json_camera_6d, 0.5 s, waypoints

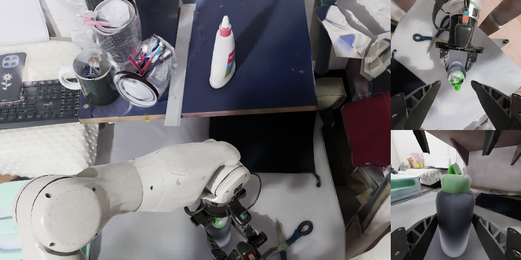R 58 244 1244, -56 -59 58, 82 -52 25, 61. L 55 188 1141, 5 48 87, -75 60 -29, 63. Camera 1276, -4 -48 -88
{"right": {"position": [0.058, 0.244, 1.244], "rotation": [-0.154, -0.611, -0.777, 0.815, -0.523, 0.250], "gripper": 0.061}, "left": {"position": [0.055, 0.188, 1.141], "rotation": [0.664, 0.639, -0.388, -0.746, 0.599, -0.290], "gripper": 0.063}}

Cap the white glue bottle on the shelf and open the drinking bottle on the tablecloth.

{"right": {"position": [0.060, 0.247, 1.246], "rotation": [-0.163, -0.617, -0.770, 0.816, -0.523, 0.247], "gripper": 0.020}, "left": {"position": [0.054, 0.207, 1.178], "rotation": [0.663, 0.643, -0.383, -0.748, 0.597, -0.290], "gripper": 0.023}}
